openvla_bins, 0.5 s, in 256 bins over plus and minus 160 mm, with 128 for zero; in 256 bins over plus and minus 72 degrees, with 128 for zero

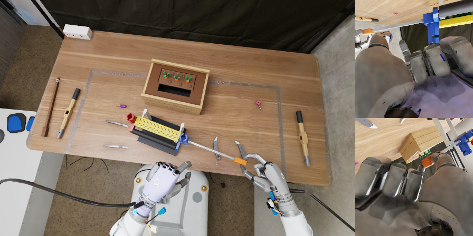R 251 171 698, -78 -23 58, -42 88 -22, 17, tips -60 -147 228, -57 -174 229, -30 -142 132, -10 -145 128, 10 -152 121. L 42 182 646, 60 -16 78, 3 -98 -22, 19, tips -53 158 213, -52 186 215, -24 158 120, -4 160 116, 15 166 107. Camera 882, 0 -27 -96

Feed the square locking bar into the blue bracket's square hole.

118 124 129 128 128 128 0 128 128 128 128 128 128 128 128 128 128 128 128 128 128 128 128 128 128 128 128 128 56 128 128 128 128 128 128 128 128 128 128 128 128 128 128 128
